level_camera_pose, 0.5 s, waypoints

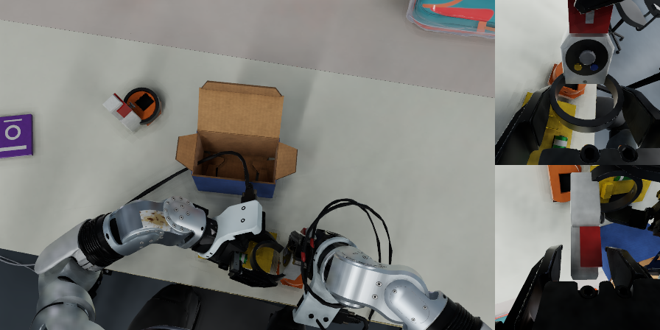R 85 783 86, -20 92 35, -94 -28 21, 44. L 34 837 64, 82 50 -28, -4 -44 -90, 62. Camera 899, 0 97 25, 100 0 0
R521696271480592535406472521044 L509709266582550472496456410062

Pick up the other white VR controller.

R524682267476592530411466531045 L509709266582550472496456410050
